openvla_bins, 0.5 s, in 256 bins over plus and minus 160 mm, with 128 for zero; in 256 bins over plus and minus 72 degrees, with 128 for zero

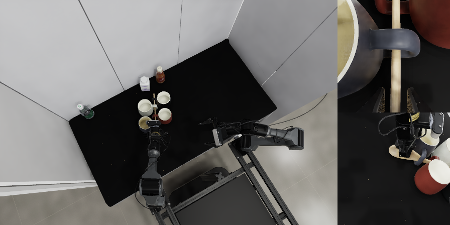R 180 107 1166, -81 19 55, -26 -96 -6, 99. L -79 115 1390, -4 -14 99, 100 -5 3, 19. Camera 1414, 0 -28 -96

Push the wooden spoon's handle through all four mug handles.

128 128 128 128 128 128 255 129 140 66 130 128 128 50
